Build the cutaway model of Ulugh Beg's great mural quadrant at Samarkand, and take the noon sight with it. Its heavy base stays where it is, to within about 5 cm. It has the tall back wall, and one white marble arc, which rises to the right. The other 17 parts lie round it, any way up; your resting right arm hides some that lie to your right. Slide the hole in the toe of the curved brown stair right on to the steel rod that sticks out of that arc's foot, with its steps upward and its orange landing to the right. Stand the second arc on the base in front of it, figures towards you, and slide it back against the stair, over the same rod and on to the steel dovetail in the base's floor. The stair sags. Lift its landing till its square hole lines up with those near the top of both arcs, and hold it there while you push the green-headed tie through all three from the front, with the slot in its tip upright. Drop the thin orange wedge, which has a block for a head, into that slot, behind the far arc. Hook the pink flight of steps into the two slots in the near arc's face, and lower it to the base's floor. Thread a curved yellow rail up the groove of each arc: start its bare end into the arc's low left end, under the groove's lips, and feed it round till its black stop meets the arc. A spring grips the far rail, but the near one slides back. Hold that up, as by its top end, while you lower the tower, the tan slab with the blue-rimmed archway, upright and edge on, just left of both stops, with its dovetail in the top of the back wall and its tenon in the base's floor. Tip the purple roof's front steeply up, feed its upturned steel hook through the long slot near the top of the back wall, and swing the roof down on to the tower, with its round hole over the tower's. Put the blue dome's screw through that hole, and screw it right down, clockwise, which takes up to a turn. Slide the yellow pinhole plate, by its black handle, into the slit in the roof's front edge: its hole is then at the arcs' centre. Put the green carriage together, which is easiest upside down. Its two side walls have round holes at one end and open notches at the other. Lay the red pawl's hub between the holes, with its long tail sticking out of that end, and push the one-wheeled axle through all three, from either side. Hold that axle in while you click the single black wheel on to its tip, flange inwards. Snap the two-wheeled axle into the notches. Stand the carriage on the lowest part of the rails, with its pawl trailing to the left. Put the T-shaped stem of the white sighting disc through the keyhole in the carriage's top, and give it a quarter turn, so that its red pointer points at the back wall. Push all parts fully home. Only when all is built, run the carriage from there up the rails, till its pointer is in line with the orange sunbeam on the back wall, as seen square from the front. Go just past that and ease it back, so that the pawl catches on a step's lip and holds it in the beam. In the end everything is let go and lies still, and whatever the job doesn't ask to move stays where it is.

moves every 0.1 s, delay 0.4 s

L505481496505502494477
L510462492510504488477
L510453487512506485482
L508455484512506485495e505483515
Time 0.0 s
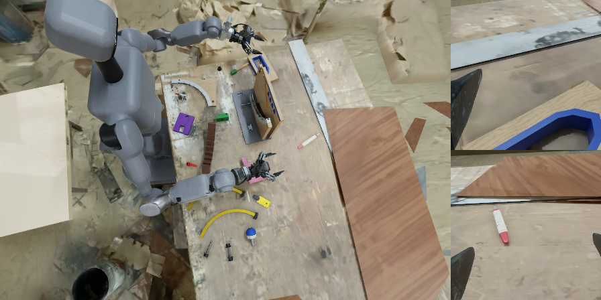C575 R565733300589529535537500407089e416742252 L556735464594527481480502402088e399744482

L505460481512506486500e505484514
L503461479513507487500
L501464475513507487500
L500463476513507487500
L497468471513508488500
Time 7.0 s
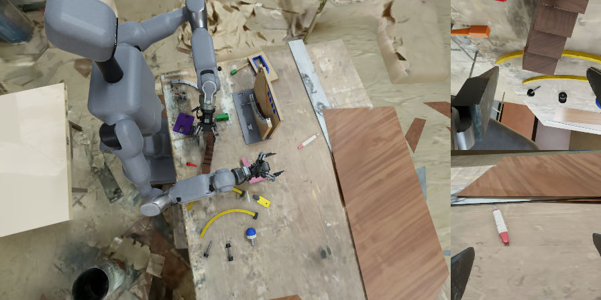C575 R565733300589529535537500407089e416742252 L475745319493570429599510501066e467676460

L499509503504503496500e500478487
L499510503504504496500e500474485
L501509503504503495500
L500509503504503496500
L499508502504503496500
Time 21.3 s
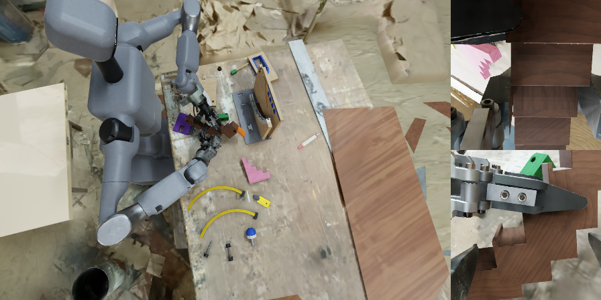C575 R483751346517554582574548453083e405683227 L495756343554565446519553583042e457694475

R500503501
hold
hold
hold
hold
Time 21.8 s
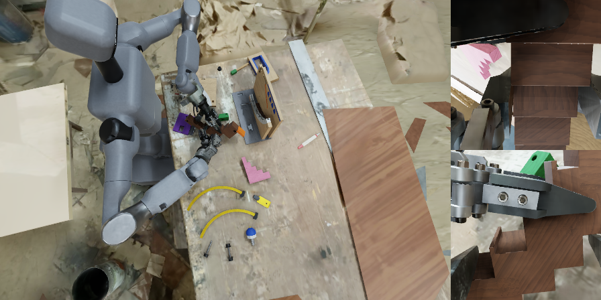C575 R483753348517554582574548453083e409681227 L495756343554565446519553583042e457694475

R500501499500499500460
R500500499500499500460
R500500500500500500460
R499499501500500500460
R499499501500500500460
R499500500500500500460
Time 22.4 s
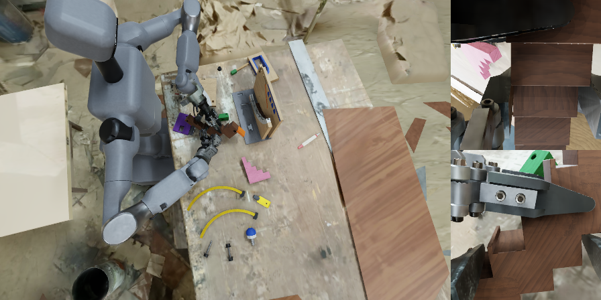C575 R483753347517555582574548453060e409681227 L495756343554565446519553583042e457694475

R499500500
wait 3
L500500500500500500514
L500500500500500500514
L500500500500500500512
R501498501 L500502501500500500505
R501498501 L500502501
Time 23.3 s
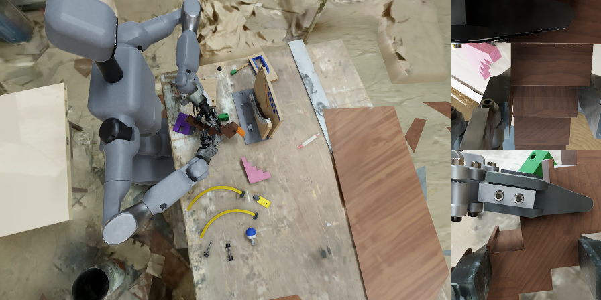C575 R483753347517555582574548453060e409681227 L494756343554565446519553583042e457694475

R501498501 L500503502
R501498501 L499503502
R501498501 L499504502
R501498501 L499504502
L499504502
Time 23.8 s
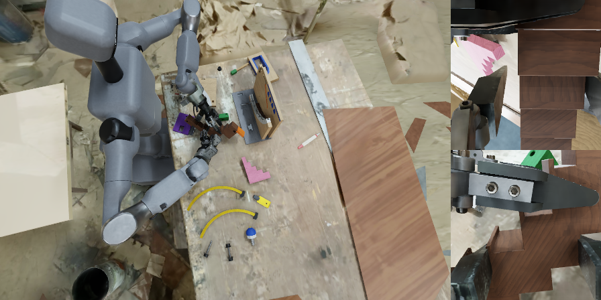C575 R483754347517555582574548453060e409681227 L495755343555563445520553582054e457694475

L499504501
L499504501
L499502501
L499502501
L499502501
L500502501
L500502501
L500502501
L500502501
L500502501
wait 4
L493493506
L488486512
L487478519500502500500
L489475524500503500500
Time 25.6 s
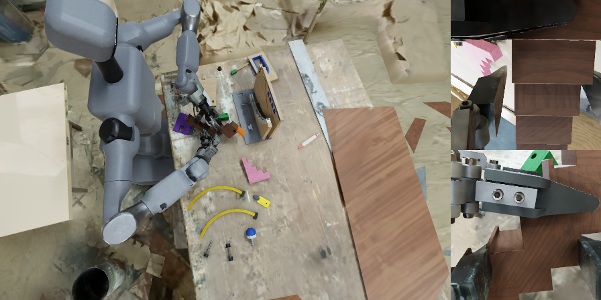C575 R483753348517555582574548453060e409681227 L495756343554564446520553582054e455694477

L493476524500503499500
L498477524500504499500
L503477527499504499500
L507475531498503498500
L504483520499502498500
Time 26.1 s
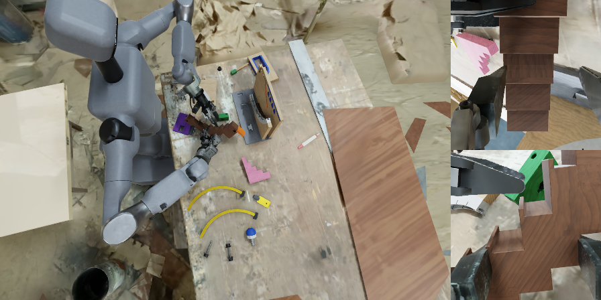C575 R483753348517555582574548453060e409681227 L489748354552566445521552583054e445689487

R501503496497496500490 L505484521498502499500
R502506491494492499490 L505482525496503501500
R504507488492491498490 L511479534495500501500
R504504492495494499490 L509484522496500500500
R504503492493492499490 L506492509
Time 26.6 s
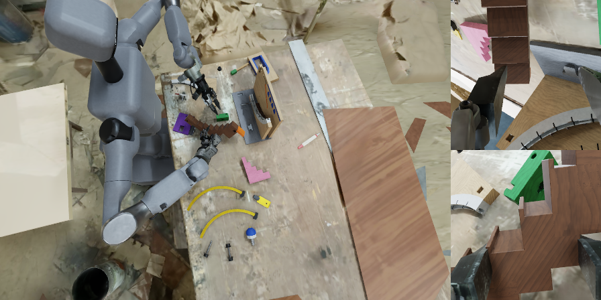C575 R483754347515556582575548454060e410680227 L489740366548564440527554580054e428684498

R504505489489488498490 L502496501
R507503490488487497490 L501497500
R507501491487487497490 L501497500
R506500493487487497490e532468515 L501497499
R506499494487487496490e532463519 L501497499
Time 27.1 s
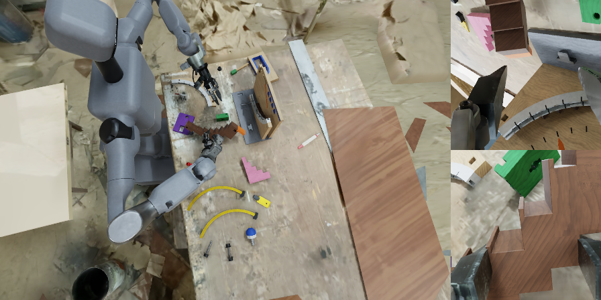C575 R484757343503566575583540461060e418675230 L492735375546562437526558577054e415683504

R504500492485487496490 L501497499
R502501492485487496490 L501497499
R501501492486488496490 L501497499
R501501491486488495490e521459527 L501498499
R501501489485488495490e519454532
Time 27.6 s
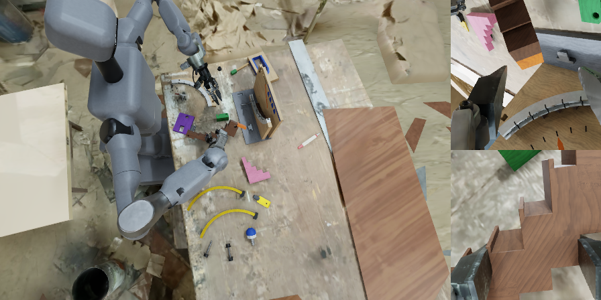C575 R486757340492582557593527474060e432661237 L492735375546562437526558577054e415683504

R500503485484489494490
R498505484484489495490
R497506484485489495490e511462535
R497505484486489495490e509460538
R499505482487491495490
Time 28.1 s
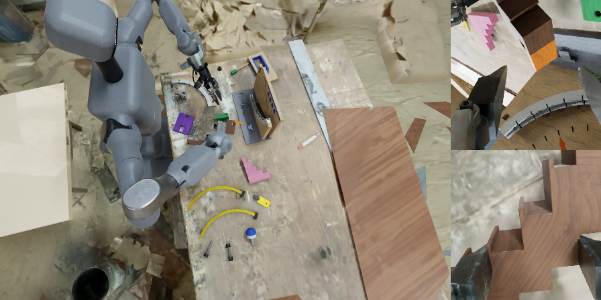C575 R486758336491594533599513490060e442644249 L492735374547562437527558577054e415682504

R499504485490493496490
R499503491495497498490e502478525
R500503493496497499490e502476529
R502503487493496498490
R502503487492496497490
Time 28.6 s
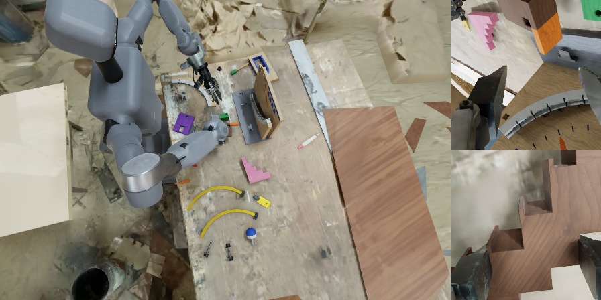C575 R484760329495599511600505505060e446630263 L492735374547562437527558577054e415682504

R501503489493495497490e501483526
R500502491494495497490e500481529
R501501491496498498490
R501501495
R501501497
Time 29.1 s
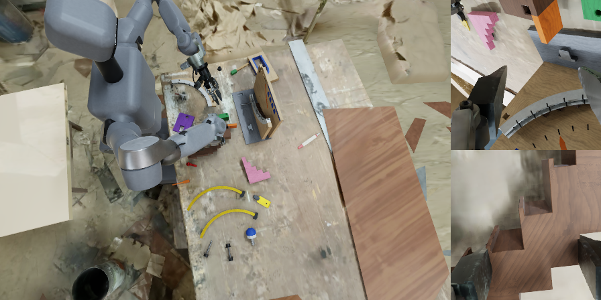C575 R484761327498600503599502512060e447623272 L492735374547562437527558577054e415682504

R501501497
R501501497
R502500497
R502500498
R502500498
R501501498
R501501498
R502500497
R501500497
R501501497
R501501497
R501501497
R501501497
R501501497
R501501498
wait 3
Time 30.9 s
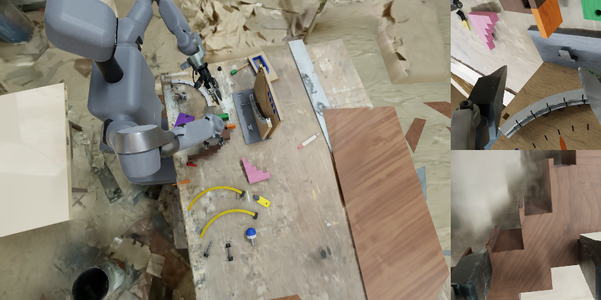C575 R484762325499600500599501514060e447619278 L492735374547562437527558577054e415682504

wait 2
R500504500
R500508500
R499509499e507497514
R499505499e504493517
R499504498
R500505499
R499507500
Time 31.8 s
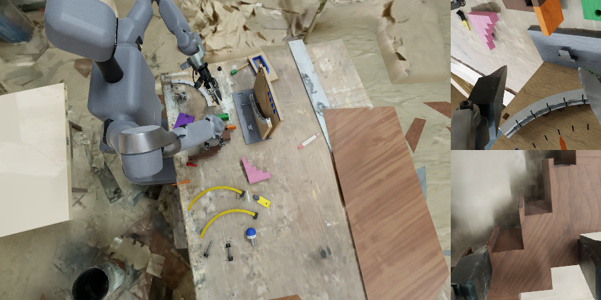C575 R484764325499600500599501514060e448620279 L492735374547562437527558577054e415682504

R499507500e506499513
R499504500e504497512
hold
hold
hold
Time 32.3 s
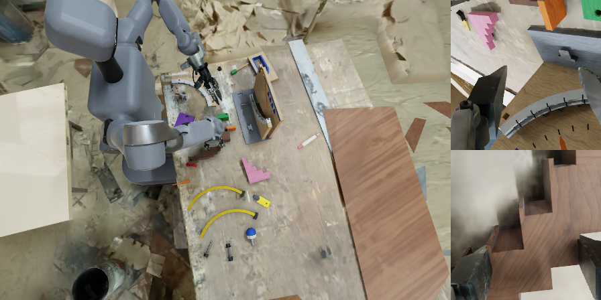C575 R484767325499600500599501514060e450619282 L492735374547562437527558577054e415682504

R500501499499500501514
R500501499499500501514
R499501500499500500512
R497501500500500500505
R497501501
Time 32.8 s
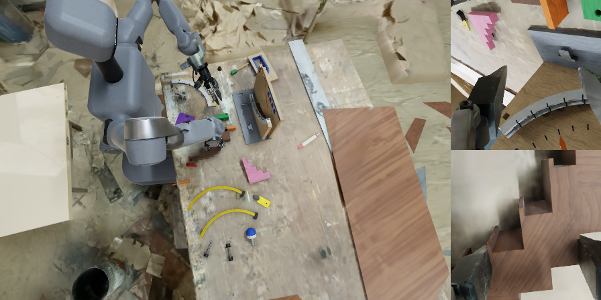C575 R484767325499600500599501513060e451619285 L492735374547562437527558577054e415682504

hold
hold
hold
hold
hold
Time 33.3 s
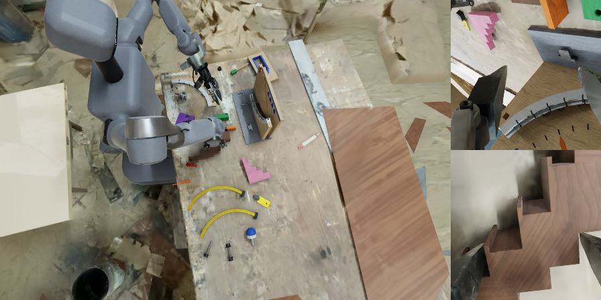C575 R484767324499600499599501513072e450618285 L492735374547562437527558577054e415682504

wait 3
R500492500500500500511
R500484500500500500511
R501474501498500500508
R502470501496500500500
R504472504491499498500
R505477505486499497500e492481546
R501482508484499497500e496484554
R499485508484499497500
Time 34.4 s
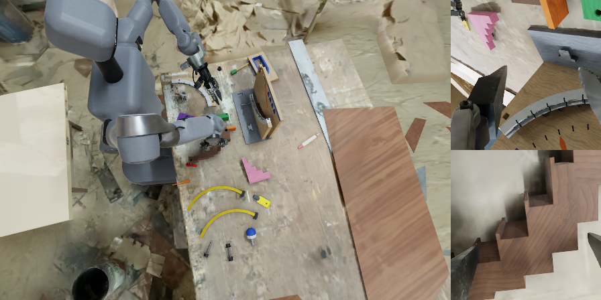C575 R483759324498600497599503513083e446614289 L492735374547562437527558577054e415682504

R499491506491498499500
R501496504497498500500
R502498501
R501499501
hold
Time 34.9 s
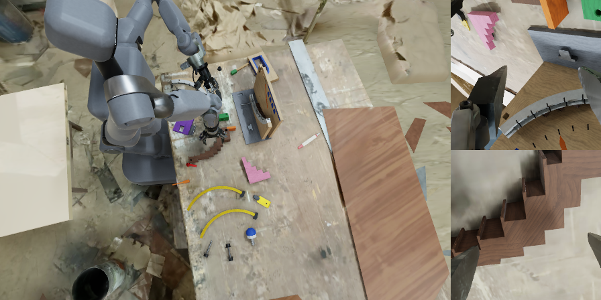C575 R483752327501597474599502513083e444608305 L492735374547562437527558577054e415682504

hold
R500513497
R501523494
R498522493
R498518494
R499517495
R498516495
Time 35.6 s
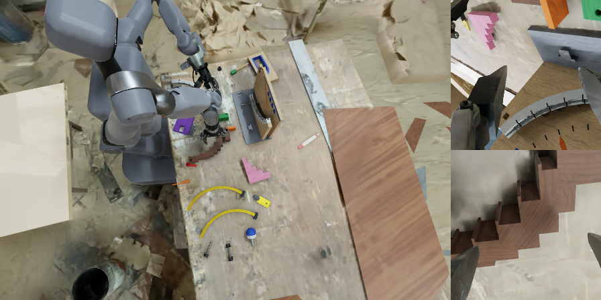C575 R484756327502597474599501514083e446609307 L492735374547562437527558577054e415682504

R498511497
R499509497
R500509497
R500509497
R500508498
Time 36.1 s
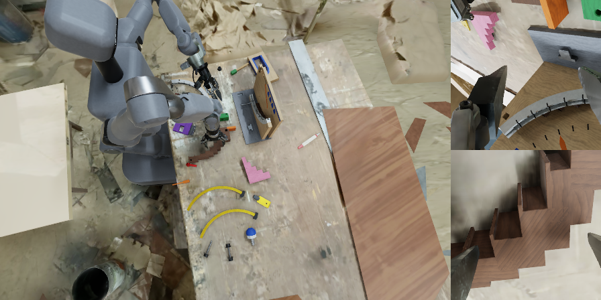C575 R484763325502596474599502514083e452613307 L492735374547562437527558577054e415682504

R500508498
R500507498
R500504498
hold
hold
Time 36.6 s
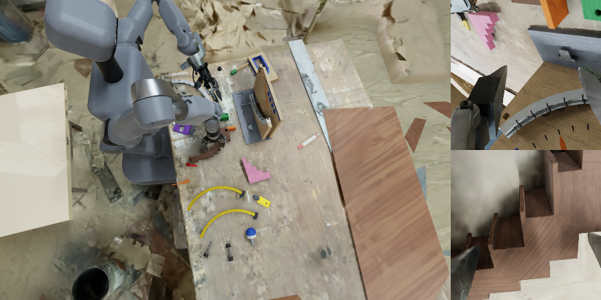C575 R484767324502596474599502514083e454615307 L492735374547562437527558577054e415682504

hold
hold
R501500500500500500460
R500500500500500500460
R500500500500500500460
R500500500500500500460
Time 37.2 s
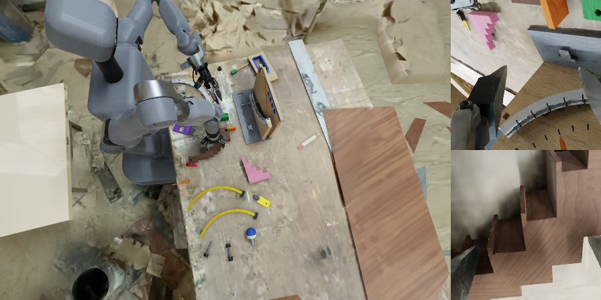C575 R484768323501597474599502513083e455616307 L492735374547562437527558577054e415682504

R499500500500500500460
R499500500500500500460
hold
hold
hold
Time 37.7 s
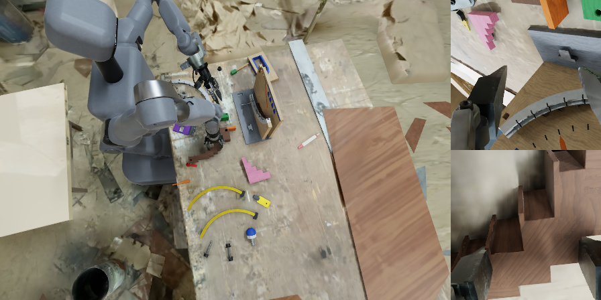C575 R484768323502597474599502513060e455616307 L492735374547562437527558577054e414683504

hold
R500492500 L500506514501501500526
R500485500 L501512528501502499526
R503482501 L503515532501501499519
R511481509505502497490 L503517530500502499506
R518480517509504494490 L504519531500503499500
R519481517509504494490 L505520531501501499500
R518482519511504494490 L506519531501500498500
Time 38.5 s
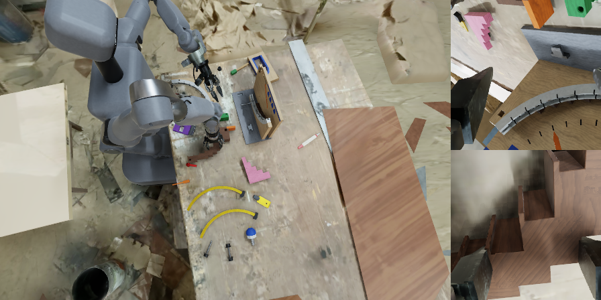C575 R484764323501596474599503513060e452614305 L493737382547561436530557577079e407683506

R517483521513504494490 L505520531500501498500
R516485519511504494490e486494488 L505520530500501499500
R512486519511504495490e487494492 L505520531500501498500
R511486519512504495490 L505520533500501497500
R510487517511504496490 L505519532
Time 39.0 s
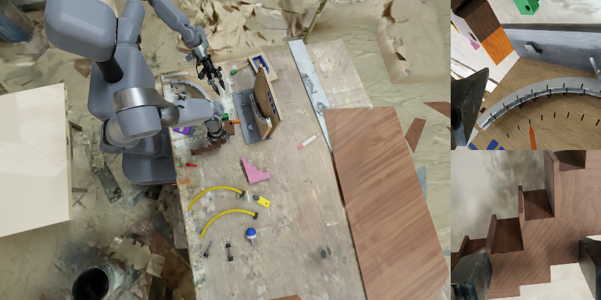C575 R491756331508599491600492506060e446611297 L496745397547559434537555575080e395684507

R508488518511505496490 L504518531499499498500
R507487521513505496490 L502517533498500497500
R505488520512504496490e490499487 L500519533498499498500
R504488522514505495490e490501484 L501511520
R503487524516506495490 L499506507
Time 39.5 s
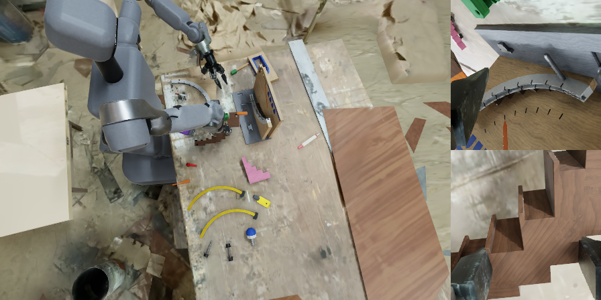C575 R495750340515598509599485495060e441610289 L498752410549555432542553573080e388684507

R502486526517507496490 L499502500
R502486527517507495490 L499502500
R502486527518508495490 L499502500
R501488525518508495490 L498502500
R502489521517509495490 L498502500
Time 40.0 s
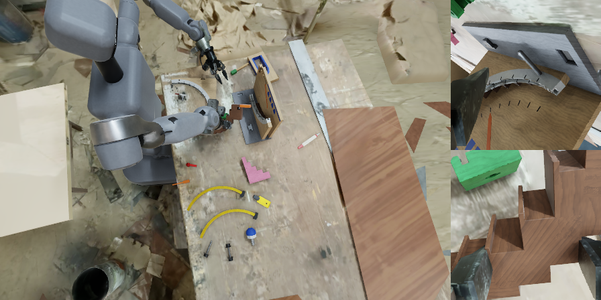C575 R497744352524592532596481480060e437613278 L499756419550553432543553573080e385684507

R502490519516510495490
R505491515515511495490
R507492512514511495490e510523481
R511493507513512494490e512524483
R513494504513513494490
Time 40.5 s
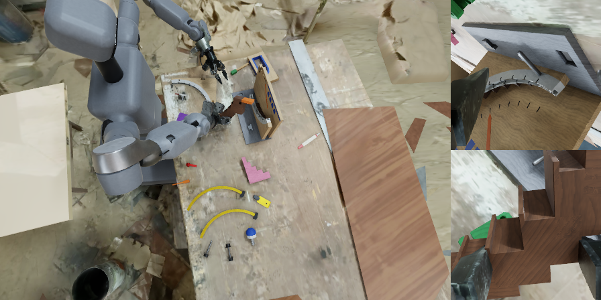C575 R499738363540575552589480459060e438621266 L499757419550553432543553573080e385684507

R514497498512514494490
R515499495511514493490
R516501491510514494490
R516504489509514495490
R517507487509515494490
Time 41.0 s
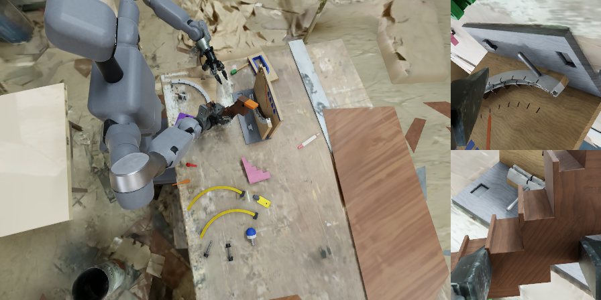C575 R506735364561557555574483435060e444631260 L498757419550553432543554573080e385684507

R515510487509515494490
R511517488510515495490
R510520490511514496490e532553503
R504528494512513498490e529565500
R503528494513513498490
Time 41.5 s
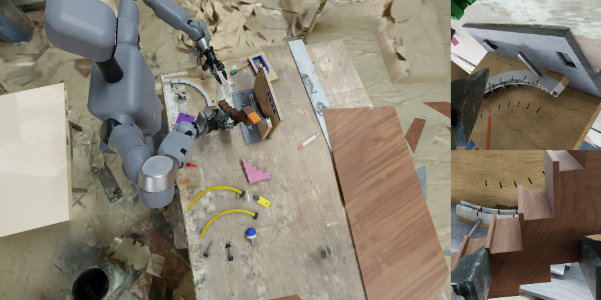C575 R516736357581540543551488415060e456644261 L498757419550553432543554573080e385684507

R499522499508508500490
R500518504504503501490e504538494
R504512506504502499490e497538487
R506513502504503500490
R505511502503502500490
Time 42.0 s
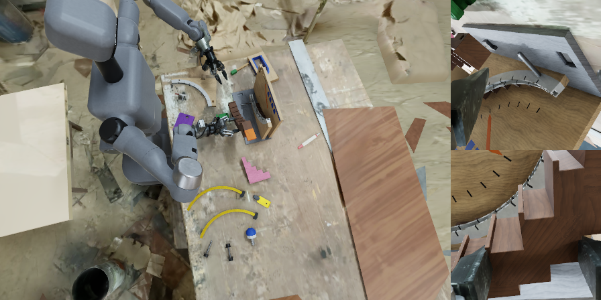C575 R518746352591529529530501405060e468666264 L498757419550553432543554573080e385684507

R504507503503501499490e495524491
R503505504e491528487
R503507501503502500490
R504505503503501500490
R504505503e495518495
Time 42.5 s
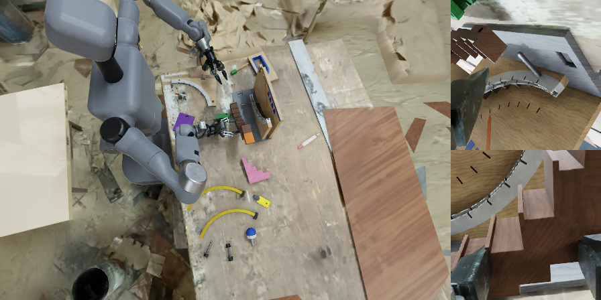C575 R520752354592527528527506404060e469679262 L498757419550553432543554573080e385684507

R503501504e494515494
R502499500
R502497502
R501497502
R501497503
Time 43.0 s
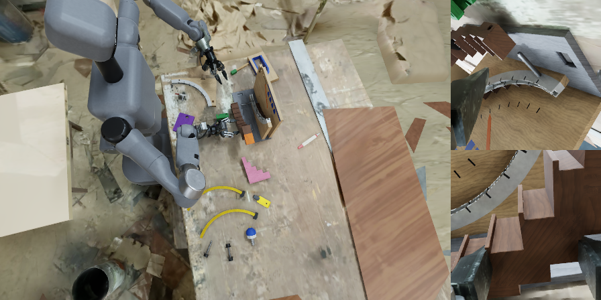C575 R521755354592527527526508404060e466687259 L498757419550553432543554573080e385684507

R501497503
R501497502
R502497502
R502497503
R501497503
R501497502
R501497502
R501497502
R501497502
R501497502
R501498502
R501498502
R501499501
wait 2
